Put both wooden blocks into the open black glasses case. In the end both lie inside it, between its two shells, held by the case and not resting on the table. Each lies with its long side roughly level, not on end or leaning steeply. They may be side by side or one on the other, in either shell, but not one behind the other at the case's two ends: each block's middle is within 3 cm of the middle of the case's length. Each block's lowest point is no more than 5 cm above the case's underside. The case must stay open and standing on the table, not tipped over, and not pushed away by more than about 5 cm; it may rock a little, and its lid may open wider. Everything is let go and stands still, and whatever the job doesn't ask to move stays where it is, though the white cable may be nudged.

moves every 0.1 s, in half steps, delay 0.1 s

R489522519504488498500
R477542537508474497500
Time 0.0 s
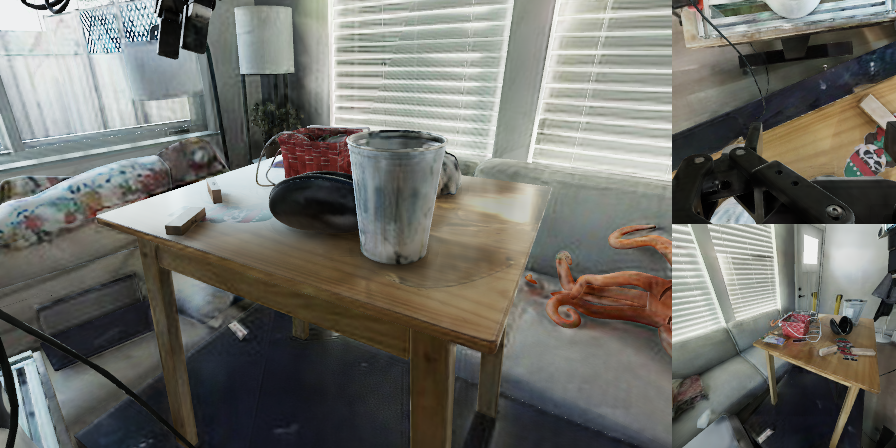C524 R460509360480596479442506581088e386450295

R475548542510472497500
R467558548514466495492
R464562552516462495492
R467556546516464495493
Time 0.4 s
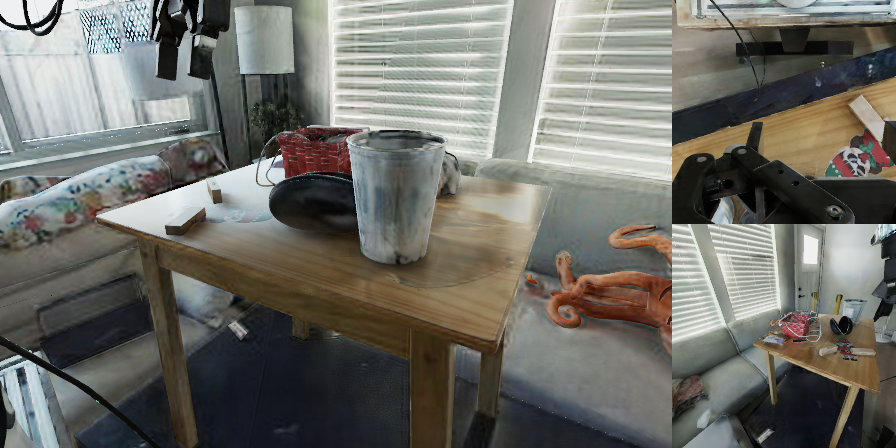C524 R458516366484597479431505573083e386450294

R463562546518462495495
R463566548518460495495
R467560542518464495495
R467566542518462495500
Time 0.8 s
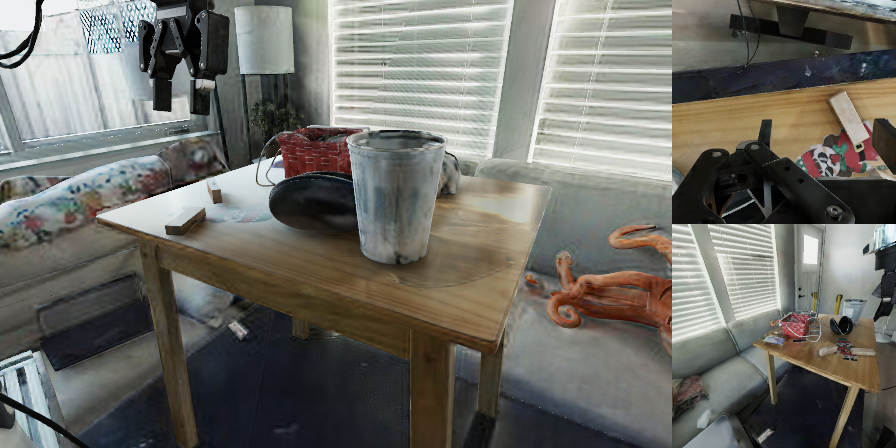C524 R453525373490598483419502559075e386451291

R467570544518460495500
R469562540518464497500
R469568538518464497491
R471566536518464497491
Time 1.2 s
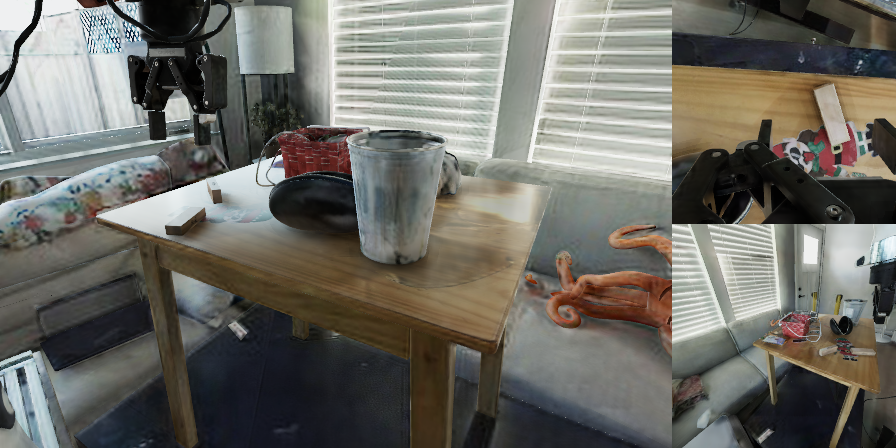C524 R449535379494599488410500544074e387452288

R474564532516464495493
R478546523512474497500
R483538519512478497500
R487532517512480499500
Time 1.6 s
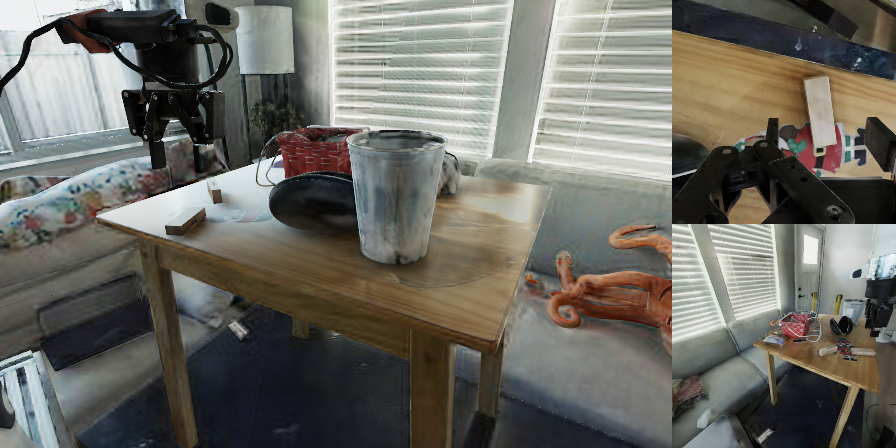C524 R447544383497600492405500530066e388452287

R487530517512480499500
R487528515512482499500
R487524513510486499500
R489520511510488501500
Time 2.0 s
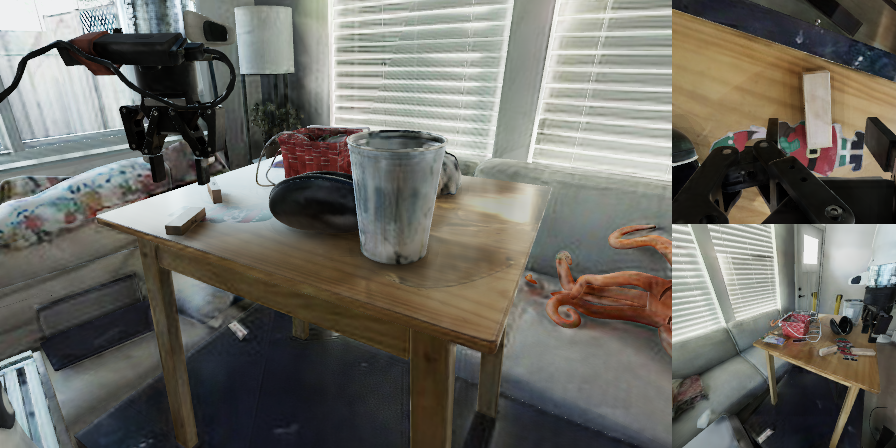C524 R446549385499600495402501522066e389452286

R489516511510488501500
R489516511510488501500
R489516511508488501500
R491510509508490501500
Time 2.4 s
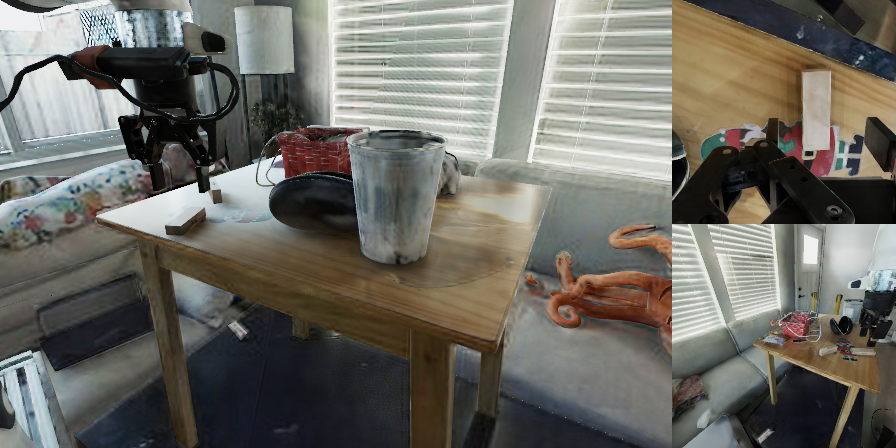C524 R445552386500600496402501517066e389452286

R493506510508494501500
R493502508506496500500
R495500508506496502500
R493498508506496502500
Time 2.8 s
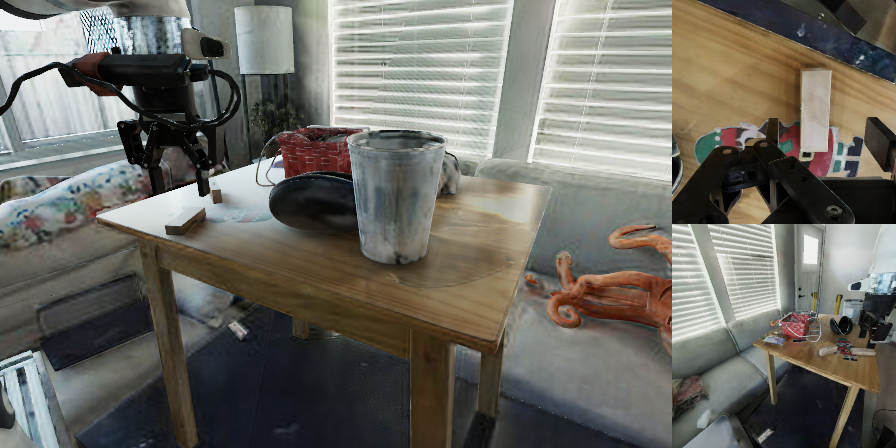C524 R445553386501600497401501515066e389452286

R495498508506496502500
R496498506
R496498502
hold
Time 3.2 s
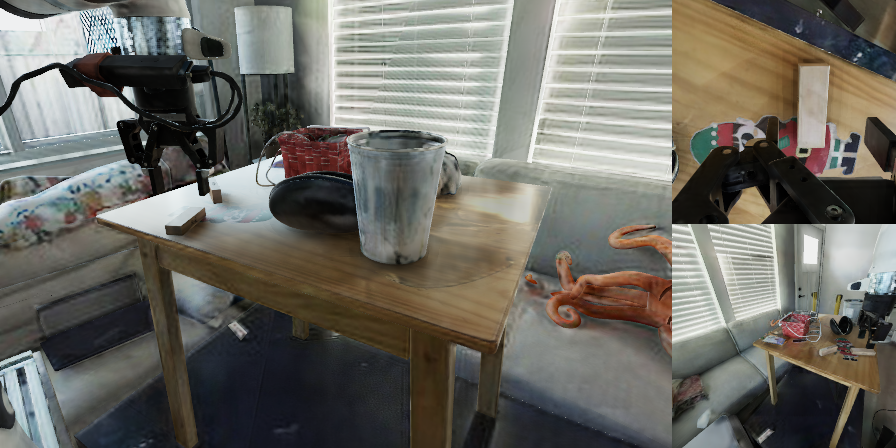C524 R444553387500600499401500514066e389452286

hold
hold
hold
hold
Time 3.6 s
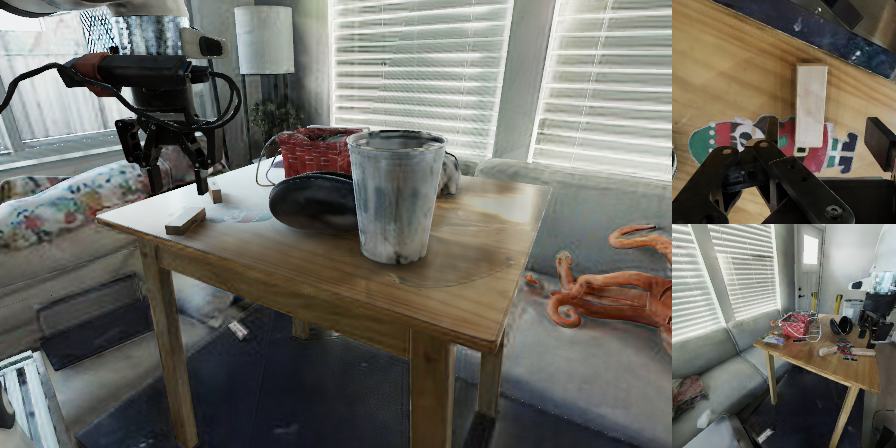C524 R444553387500600500401500514066e389453285

hold
hold
R502522498500500500495
R504542496500500500495
R504554496498500500490
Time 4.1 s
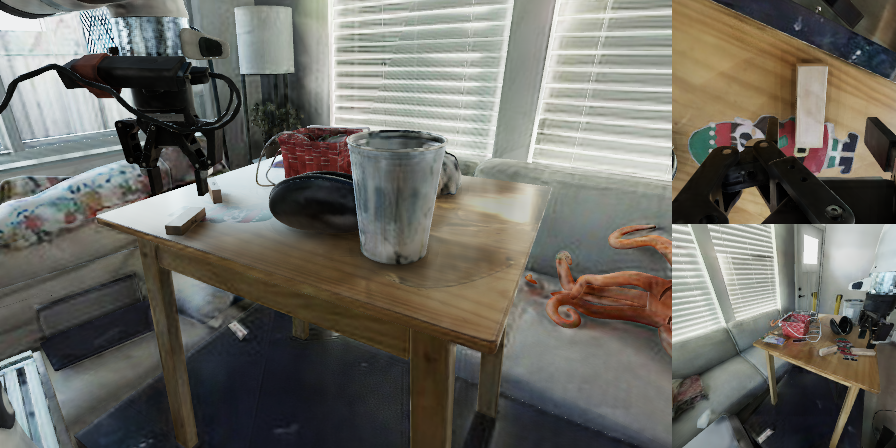C524 R444554387500600500401500514063e389453285

R504556496498500500495
R504546498498500500493
R504536500
R504524502498500500487
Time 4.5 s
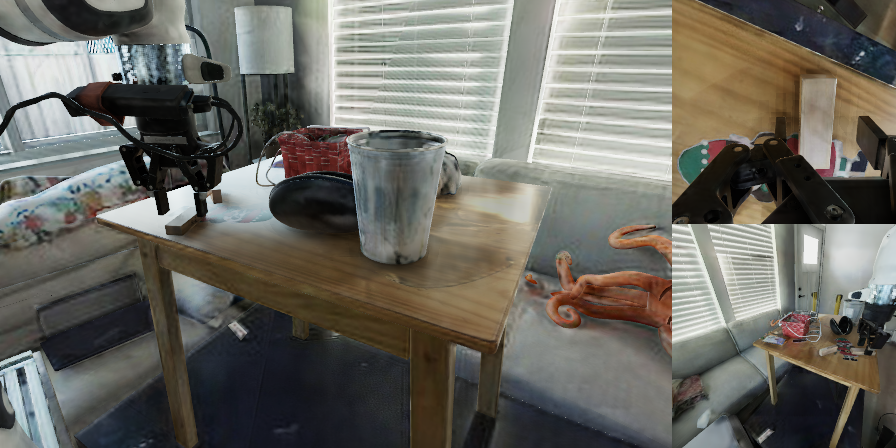C524 R444561386500600501401500514054e390452286

R504514502498500500489
R504508502498500500460
R504504502498500500460
R504504502498500500461
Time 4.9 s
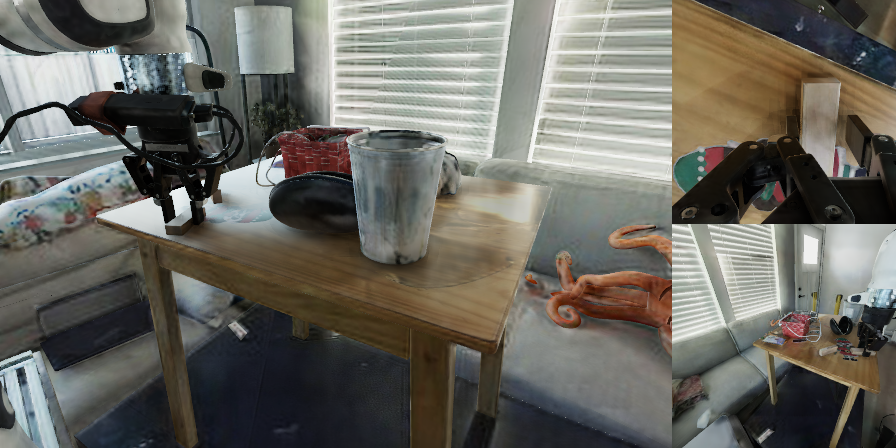C524 R444563386500600501401500514035e390451287

R504504502498500500471
R504504502498500500476
R504504502498500500476
R504504502498500500476
R504504502
R504504500
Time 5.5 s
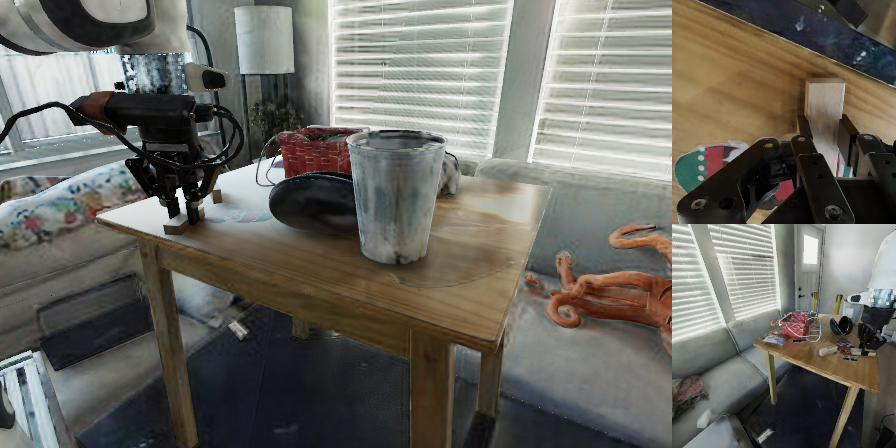C524 R444563387500600501401500514025e391451288

R502504500
R502504498
R510484497498510500490
R520464497498518500490
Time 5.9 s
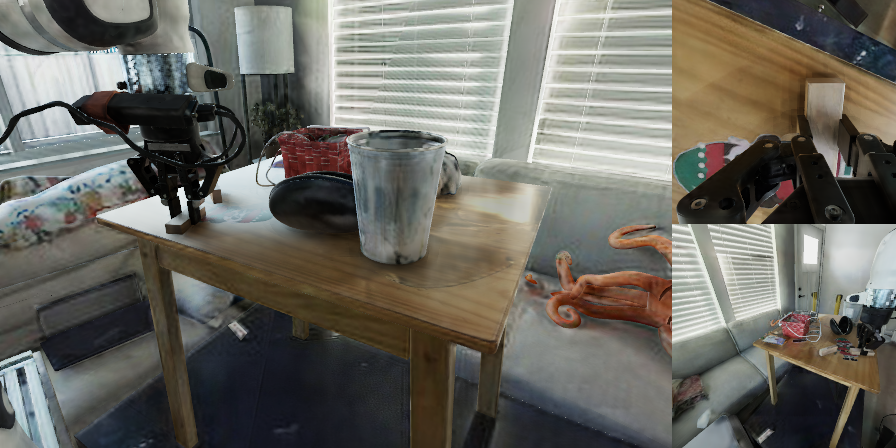C524 R444563387500600500401500514025e391451289

R528446498498534500490
R532430498498546500490
R530422498498554500490
R530418498496558502490
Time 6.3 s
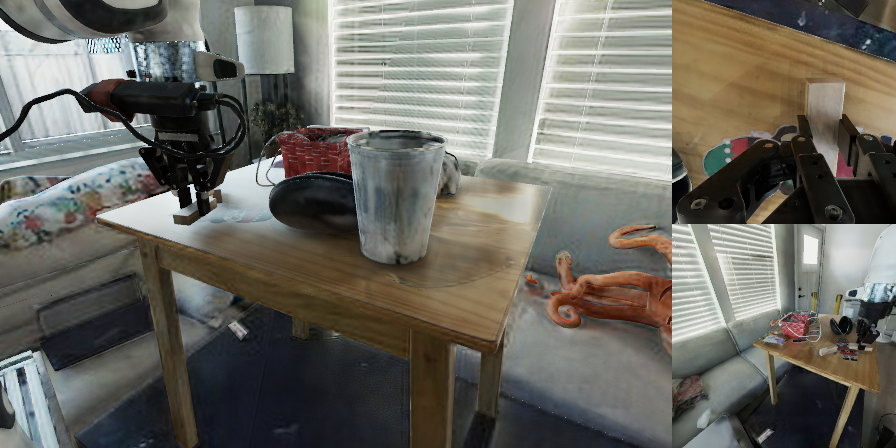C524 R449558388500600501404500527025e390450290

R528420498496560502490
R528422498496560502490
R530426498498560502490
R534430498498560502490
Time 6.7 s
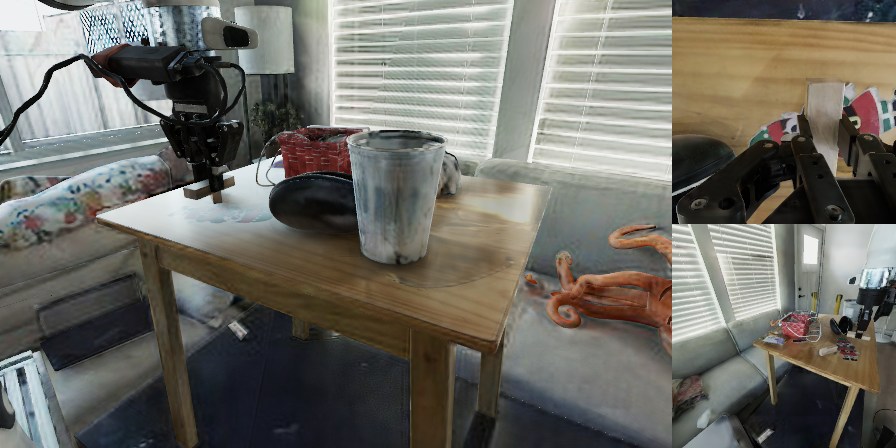C524 R455549388500600501415500552025e388450292

R538436501496560502490
R542440501496560504490
R546450503496560504490
R550460503496560504490
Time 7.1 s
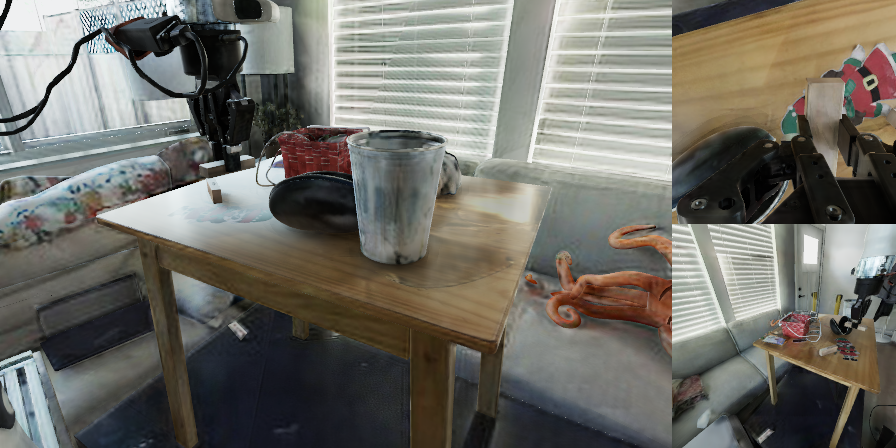C524 R463542389501600501432500573025e388449296

R554470504496560504490
R554478504496560504490
R556482504496560504490
R558484506498560504490
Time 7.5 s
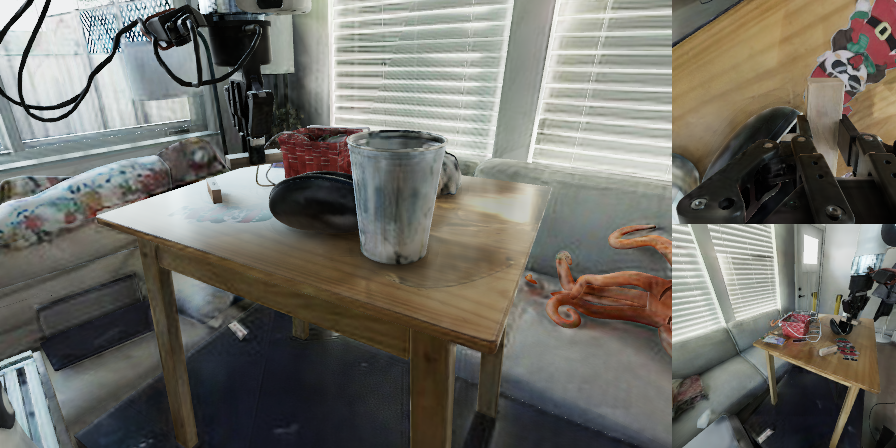C524 R472541389501600501454499589025e391447302

R560484508498560502490
R561484510498560502490
R541484511498544500490
R539484511498540500490
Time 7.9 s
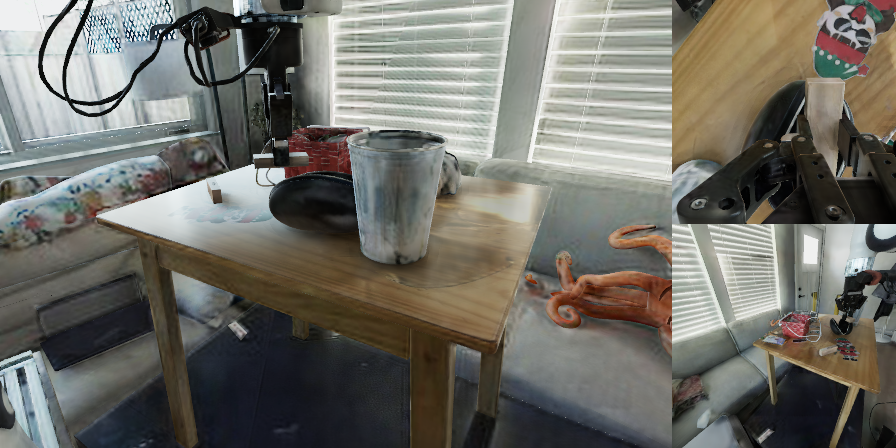C524 R482541390499600500480500598025e396446309

R537484511498538498490
R537482509500538498490
R528480506500530498490
R524482504498526498490
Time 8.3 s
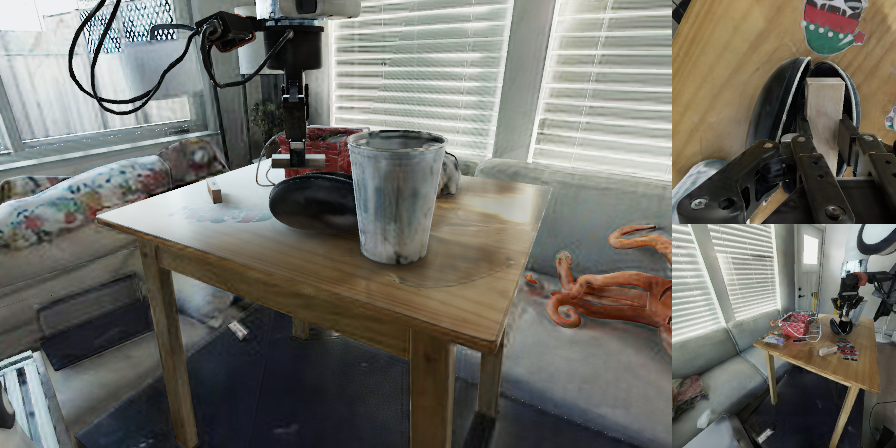C524 R487542391498600500496500600025e400445313

R520480505498524498490
R520480505498522496490
R520480503498522496490
R520480503498522496490
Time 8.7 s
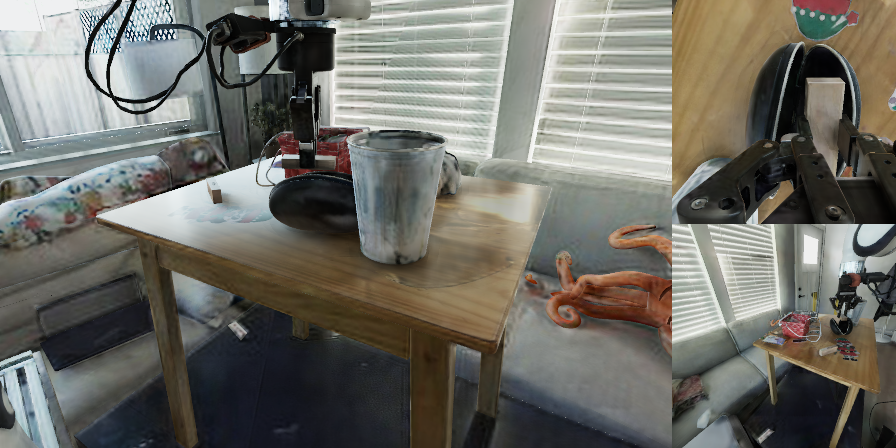C524 R491543391498600501505500600025e403445315

R520480501498522496490
R516480501498518496490
R510480501498514496490
R506478498498510496490
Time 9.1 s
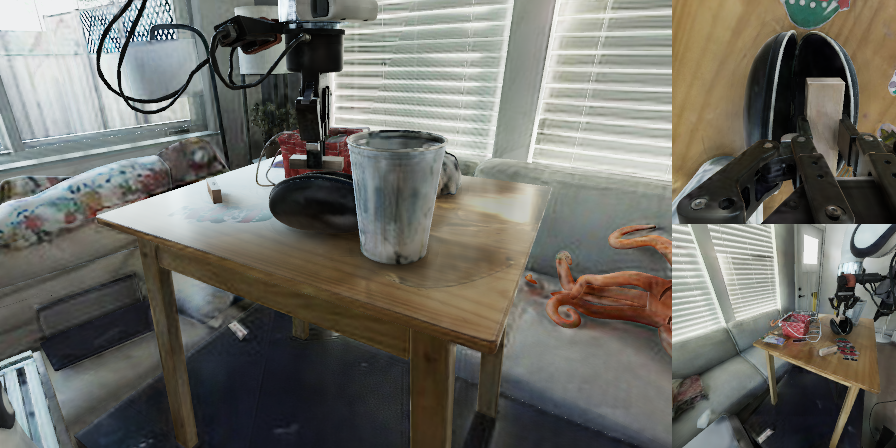C524 R493543392498600501513499599025e405445316

R502478498498508496490
R500476498498508496490
R500478498498506496490
R498480496496504496490
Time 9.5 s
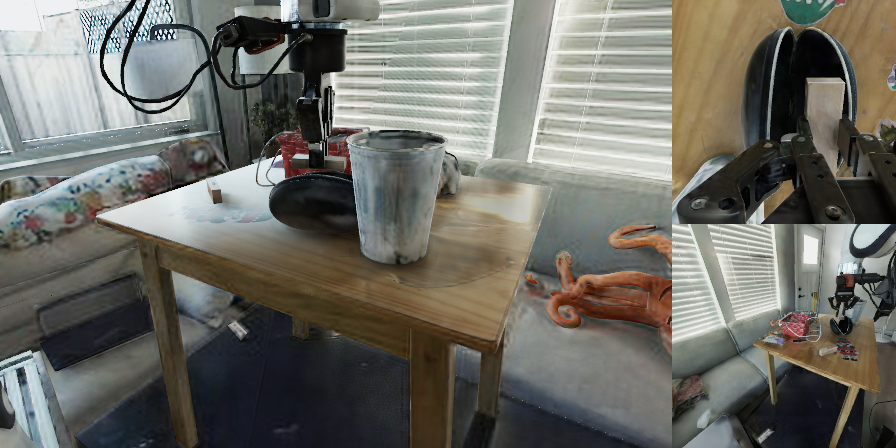C524 R494543392498600501515499599025e405445316

R496484494
R495488490
R493492489
R495496490
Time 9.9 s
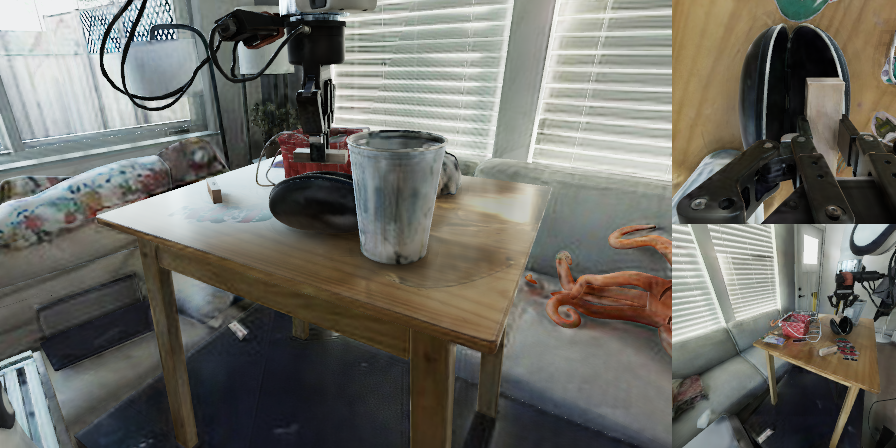C524 R494541393500600501516499599025e405445316

R496500494
R498502496
hold
hold
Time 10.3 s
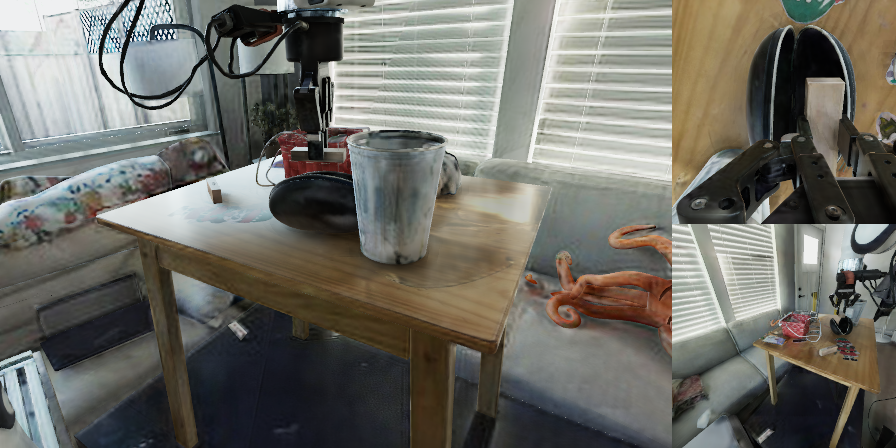C524 R494540391500600500517500599025e404445316

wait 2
R508526499
R514544497
R518552497
R518558501
R516554505
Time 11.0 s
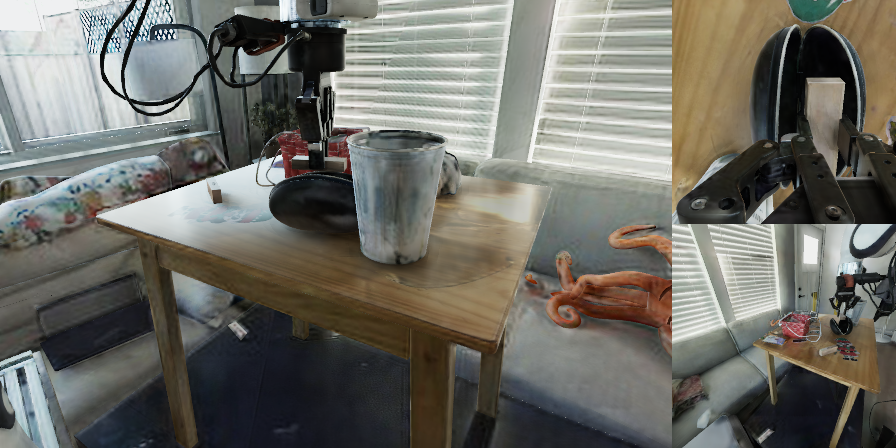C524 R494544390498600498517502599025e405445317

R514550505
R512542505
R510530505504498496490
R510526505504498496490
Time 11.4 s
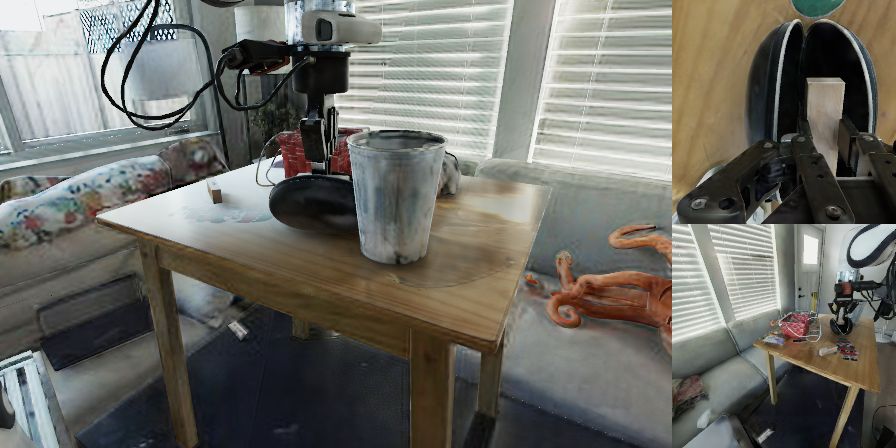C524 R495550390498600498517503599025e408445318

R510524505504498496490
R510526507504498496490
R510530507504498496490
R510528505504498496490
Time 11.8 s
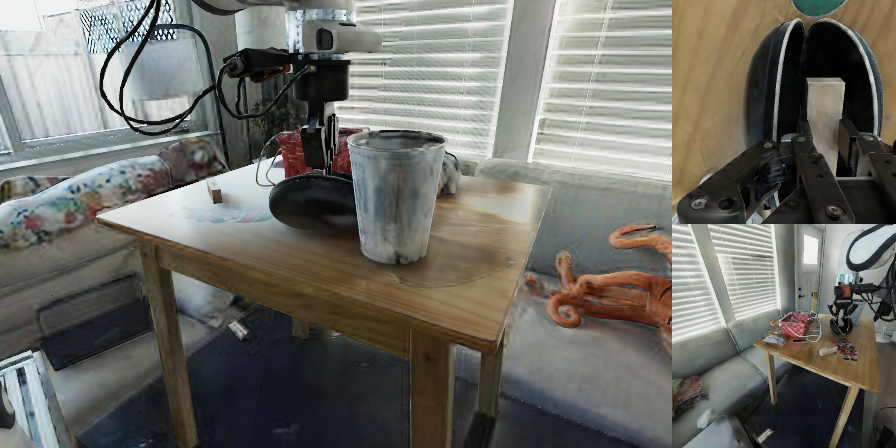C524 R495552390498600498517502599025e409445319

R508524505504498496514
R508516505504498496506
R508512505504498496506
R510510507504498496500
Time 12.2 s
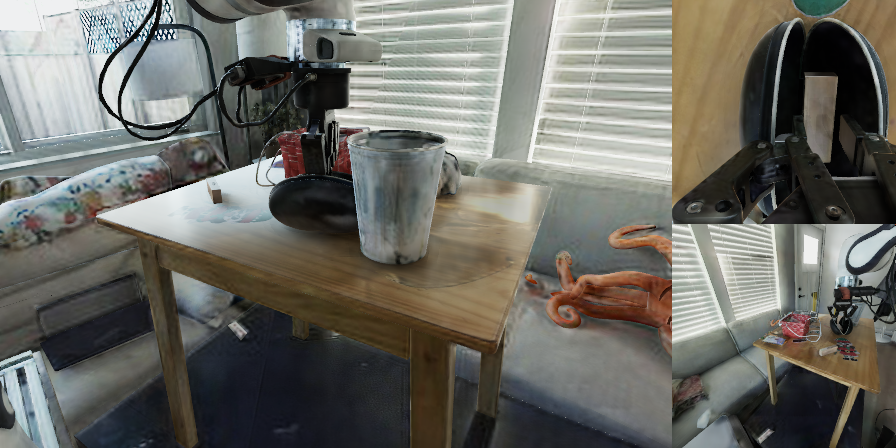C524 R495554390497600498517502599031e410445319

R508510505504498496500
R506510504
R504508502
R502504500
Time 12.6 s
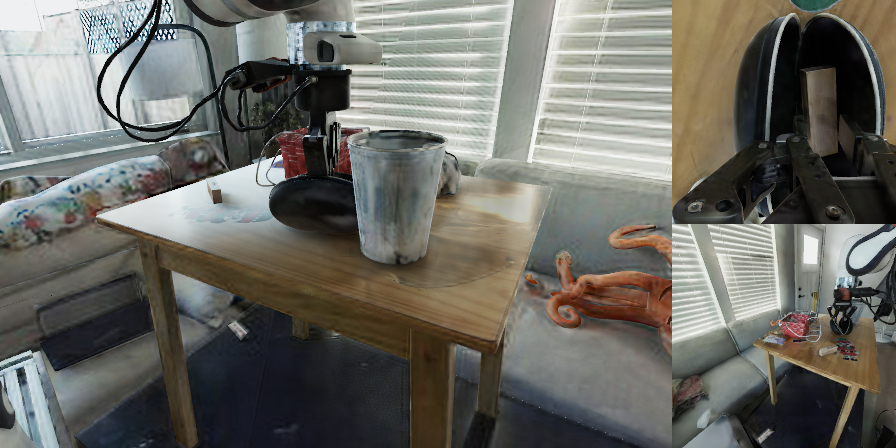C524 R496555391499600499517501599030e410445319

hold
hold
hold
hold
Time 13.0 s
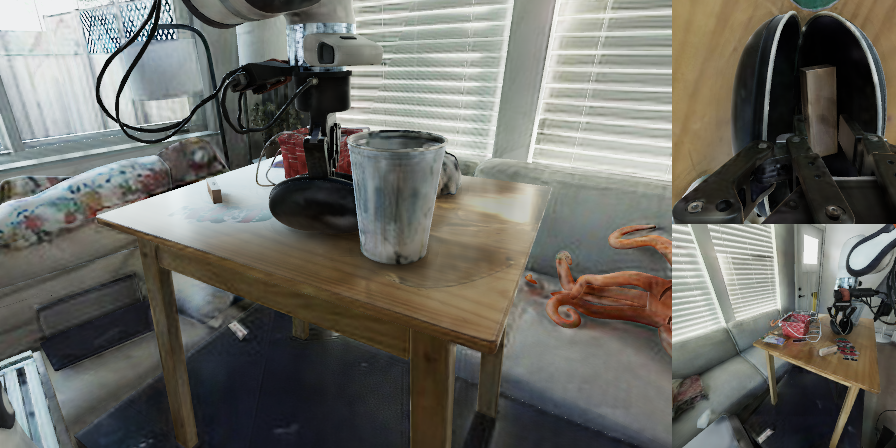C524 R496555391499600500516500599030e410445319

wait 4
R498474502
R498448502
R496412504500506500500
R492382503500512500500
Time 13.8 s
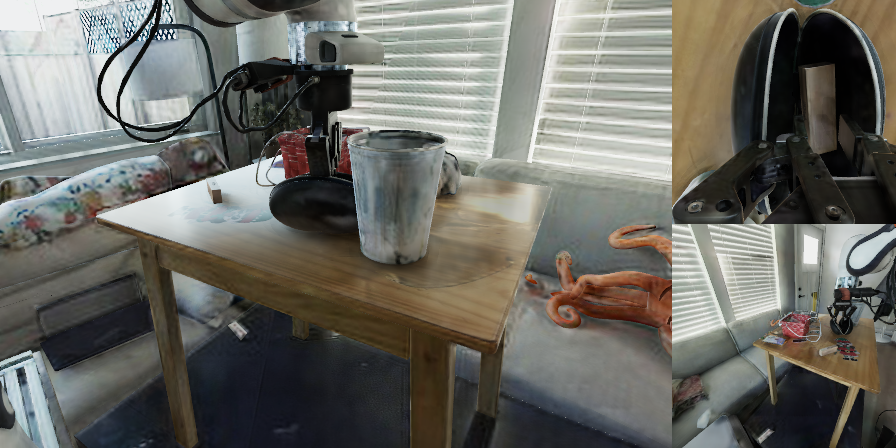C524 R497554391500600500516500599030e409445319

R467376514500528502500
R442384526500542502500
R415422538500550504508
R399456547500552504508
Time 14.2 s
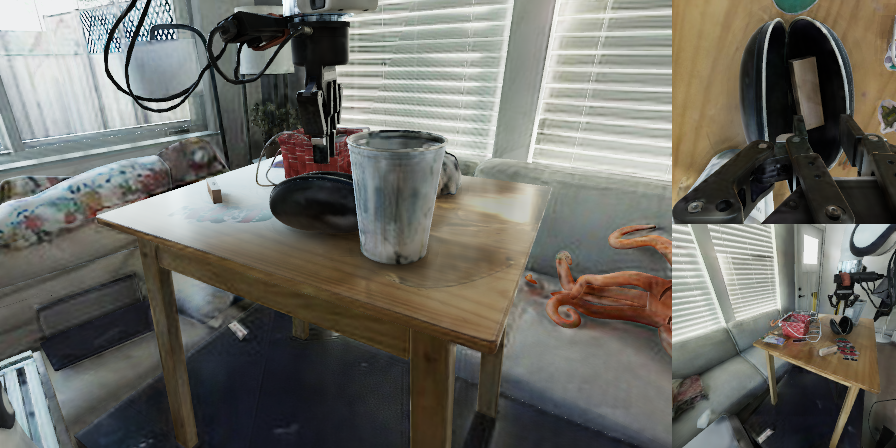C524 R495540393501600501527499596031e405445316

R409478540498542504506
R409492536498542504500
R408498532498546504500
R418498526500542504500
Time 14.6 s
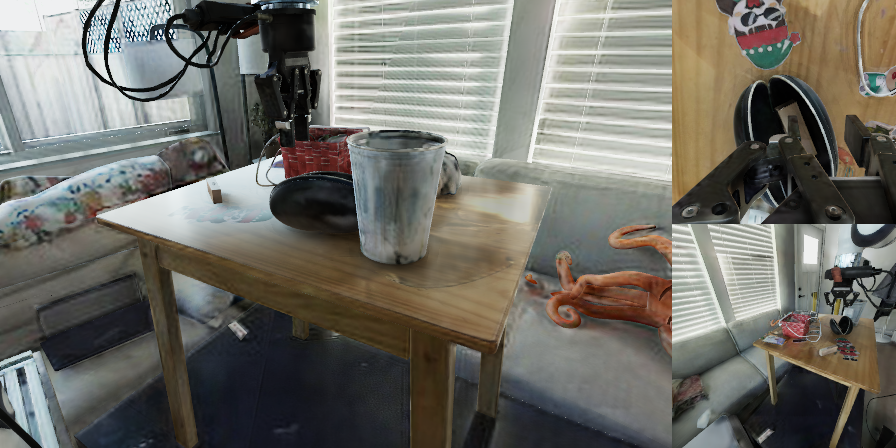C524 R484537400501600501545499589039e400445315

R412500528500542504508
R408500532500546502508
R418500526500540502507
R414506530500542502500
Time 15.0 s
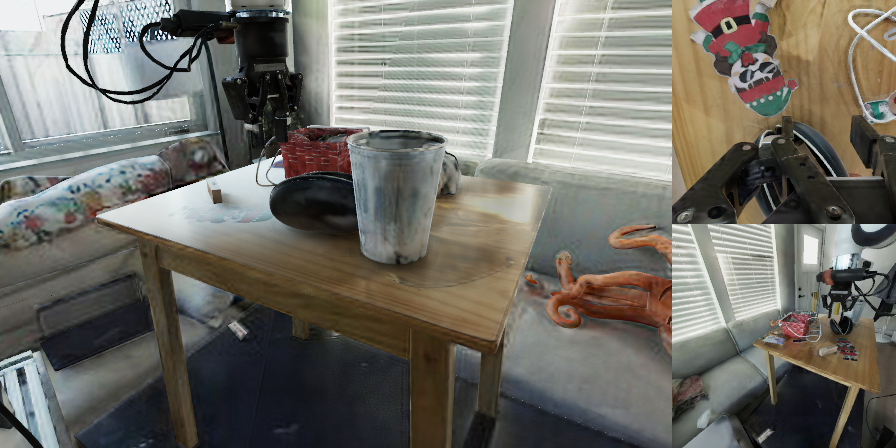C524 R473539405500600500560500580047e397445315

R412510532500546502500
R424510529500542500500
R424516531500542500508
R428518531502540498508
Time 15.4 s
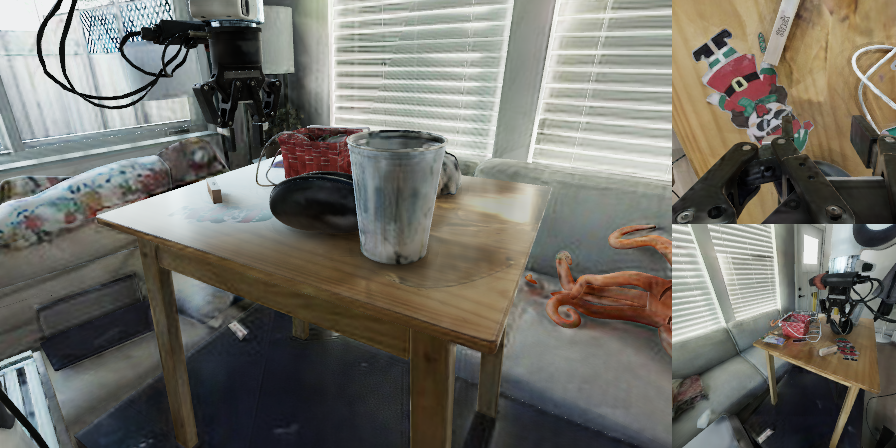C524 R463542410499600499573501568048e395446315

R432520529502540498506
R448512521502530498500
R457512517502528500500
R463510515502526500500
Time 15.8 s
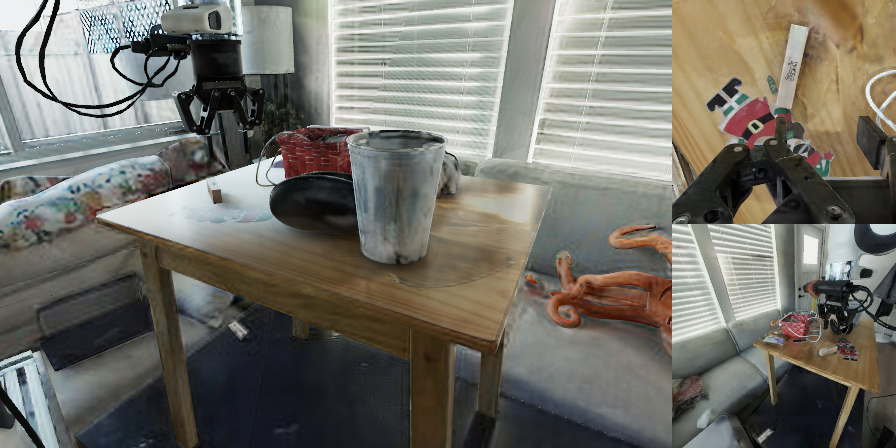C524 R455545413500600499582501557055e393446316

R463510515502524500500
R465510518502522500500
R467508516502520500500
R471508516502518500500
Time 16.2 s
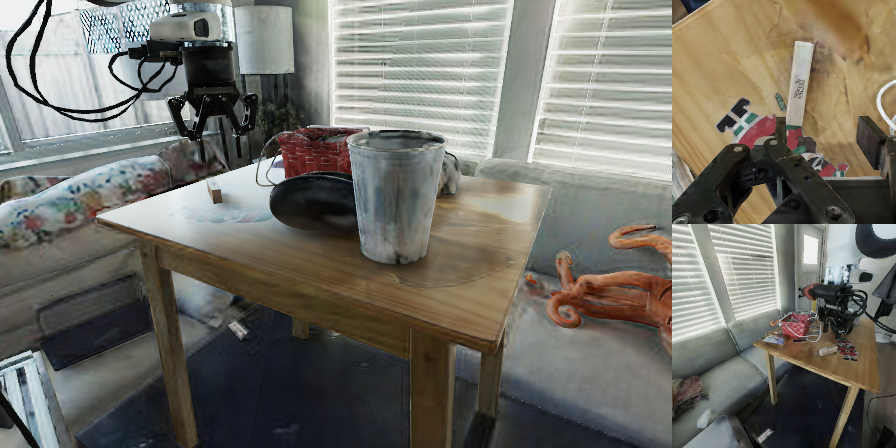C524 R451547415500600499587501550055e393446316

R473508514502518500500
R473508516502518500500
R473508516502516502500
R477504512502514502500
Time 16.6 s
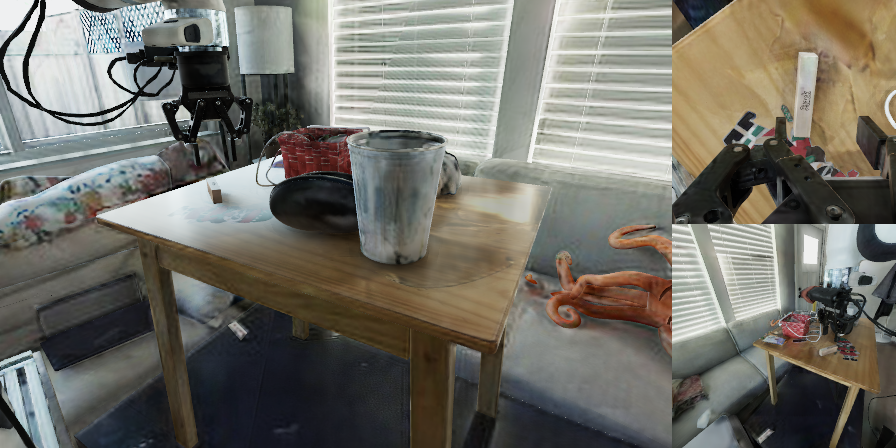C524 R449549416500600499589500545055e392446316

R483500511502512502500
R485498509502510502500
R487498509502508502500
R487498509502508502500
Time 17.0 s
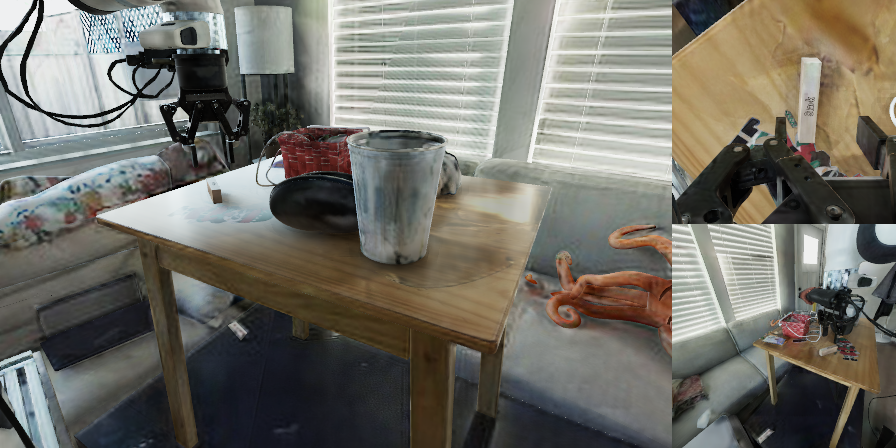C524 R448550416500600499590500544055e392446317

R487498509502508500500
R489496507502506500500
R494496504
R500496500
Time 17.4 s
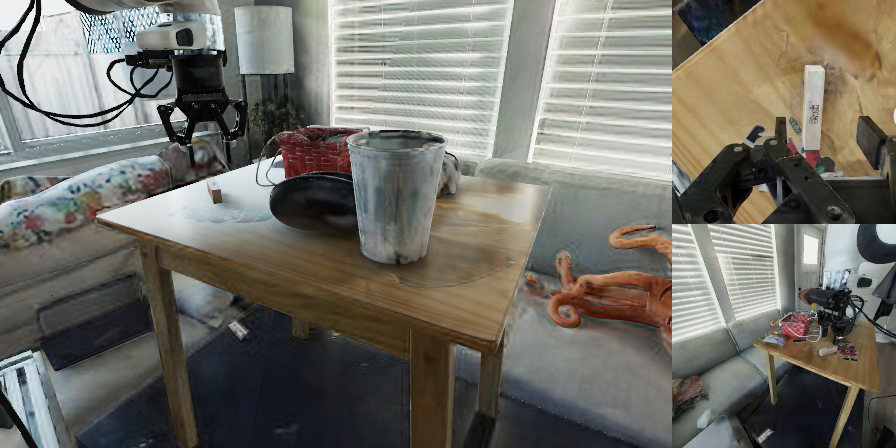C524 R446550417499600500591501541055e392446317

R504496498
R504494498
R502494498
R500496500
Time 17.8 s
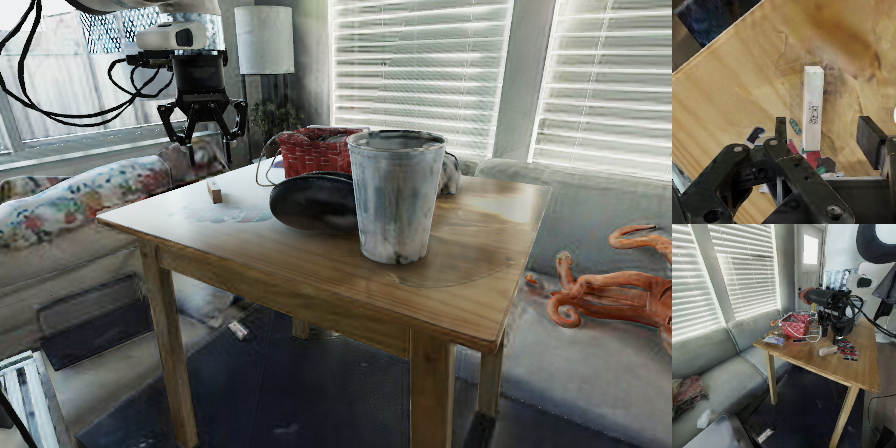C524 R446550417499600500592500540055e392446317

hold
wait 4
R498520498
R498540498
R498554498500498500492
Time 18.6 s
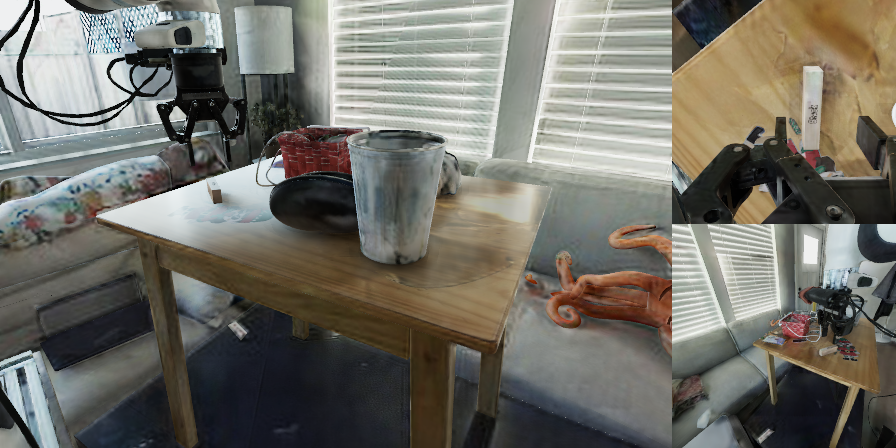C524 R446550417500600500591500540055e391446317

R500562500500498502492
R500558502500500502491
R502552502
R502542504
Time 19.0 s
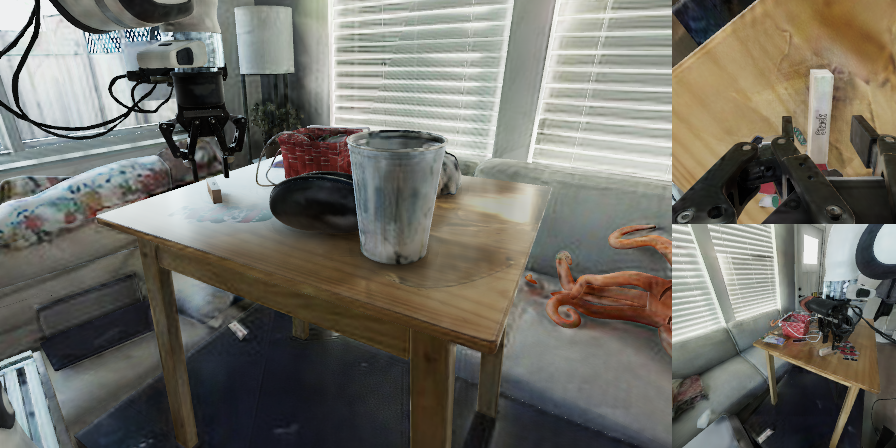C524 R446557417499600500591500541045e393446319

R502534504
R502524504500500498488
R502518502500500498488
R502512502500500498460
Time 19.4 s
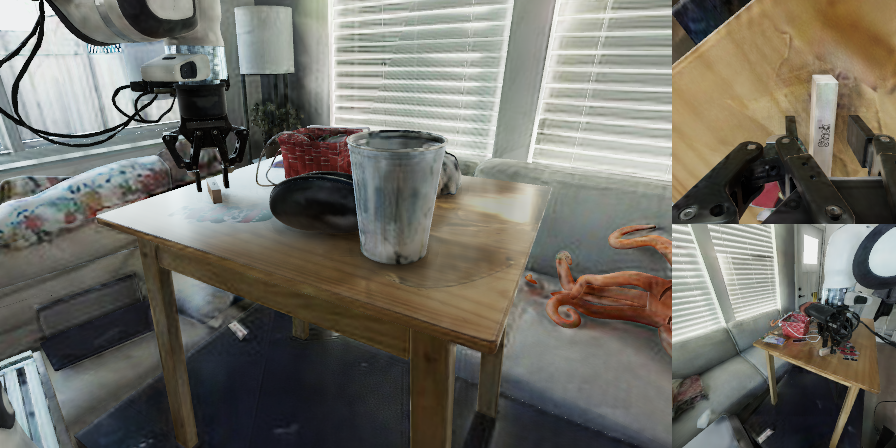C524 R446560417499600500591501541037e395446320

R502510502500500498468
R502510502500500498469
R502510502500500498479
R502510500500500498486
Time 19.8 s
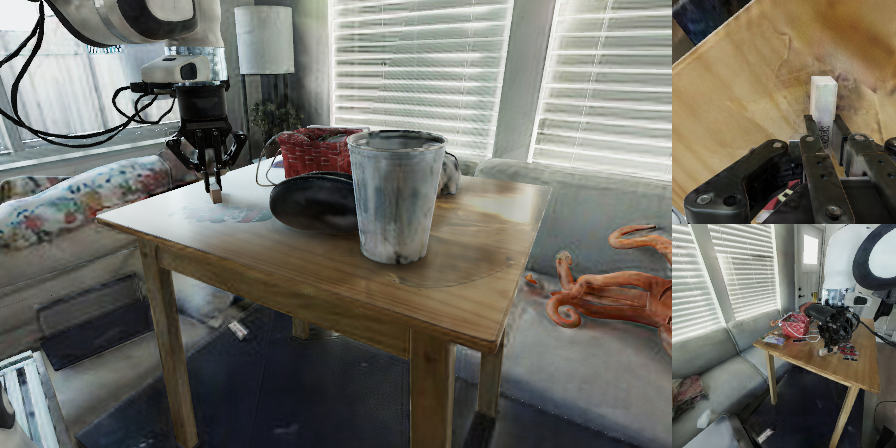C524 R446561417499600501591501541015e395446320

R500510500498500498486
R500510498498500500486
R500510498
R500510498
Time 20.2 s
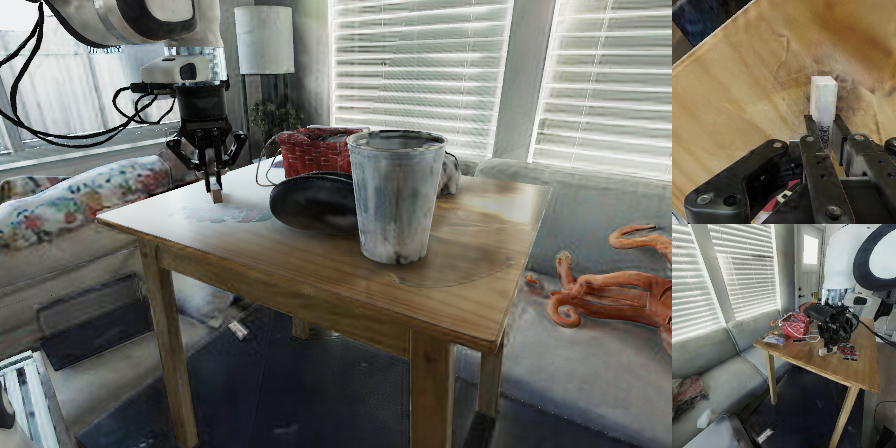C524 R446561418500600501591500541015e395446320

R500510498
R500510498
R511486491498492500490
R523464486498486500490
R538434477498470500490
R550406469498458500490
R559384464498450502490
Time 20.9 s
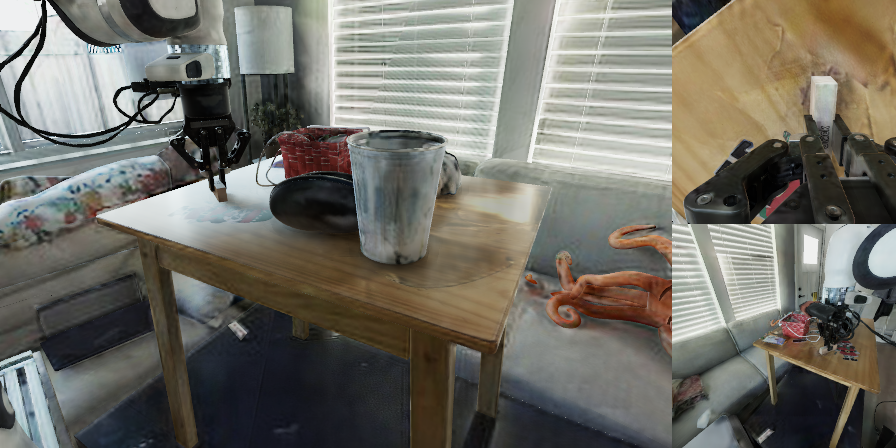C524 R449559417500600501589499546015e395446319

R563374460498446502490
R567382453498442502490
R572392449498442502490
R576420445498444504490
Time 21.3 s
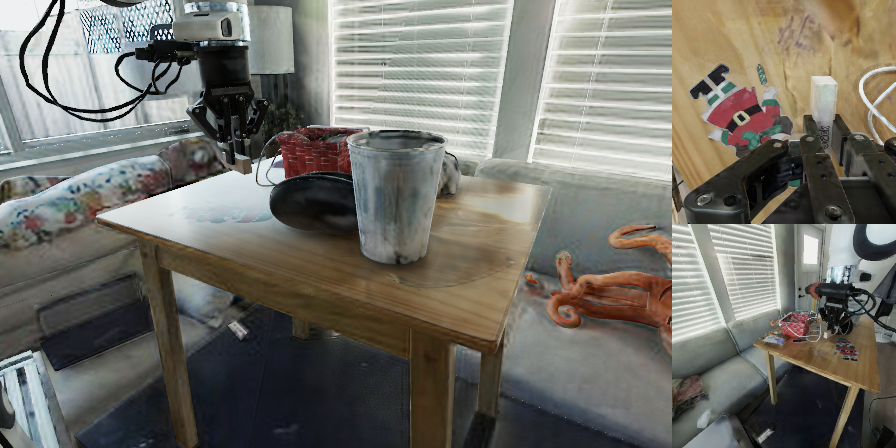C524 R460546412501600501575498566015e394446316

R576440445498446504490
R561458452498456504490
R561470454496456504490
R567476453496454504490
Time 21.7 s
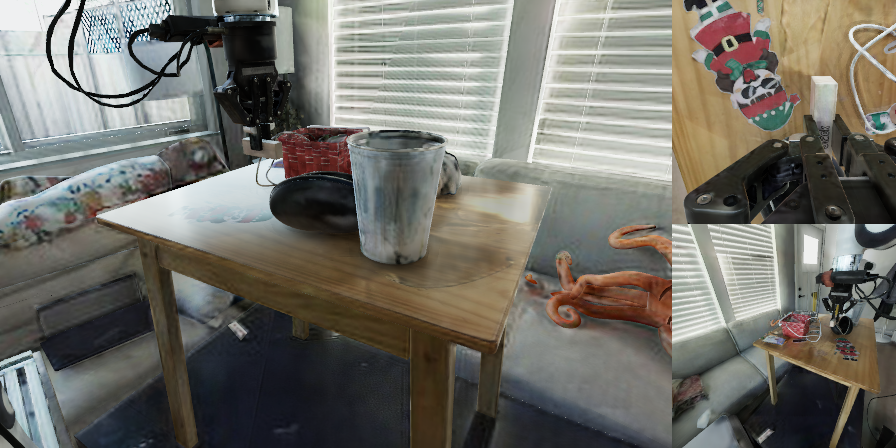C524 R472540405502600502559498581015e395446314

R561478460496460506490
R569480459498460506490
R569482461498460506490
R567482460498462504490
